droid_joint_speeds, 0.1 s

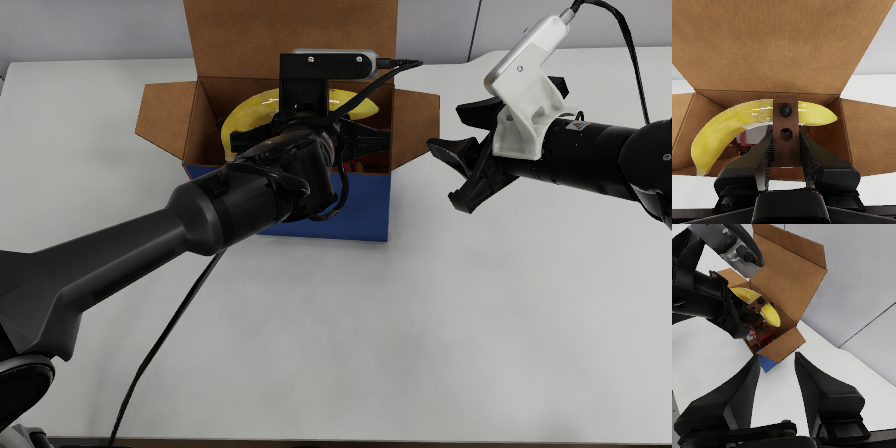R joints 16 78 -52 58 31 -77, 337 -108 279, 52 63 -57, 77 -63 1, 43. L joints -50 104 -79 46 48 -74, 380 39 223, 66 -1 -75, -1 -100 1, 30. Camera -11 -21 851, 40 5 -92, 1 -100 -5

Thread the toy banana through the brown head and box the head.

[0.00, 0.00, 0.00, 0.00, 0.00, 0.00, 0.57, 0.07, 0.03, -0.04, -0.10, -0.03, 0.12, 1.00]
